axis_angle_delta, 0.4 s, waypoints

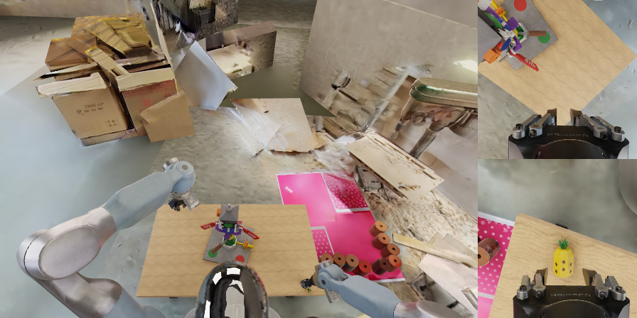R 288 -369 391, 21 8 -97, -34 94 0, 55. L 463 214 798, 19 17 -97, -63 77 1, 21. Camera -59 1 1676, 68 -3 -74, -1 -100 2

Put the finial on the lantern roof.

right position: 0.2 0.0 -2.4; rotation: -0.40 0.78 -0.47 0.5; gripper: 5.5
left position: 0.0 0.0 0.0; gripper: 2.1
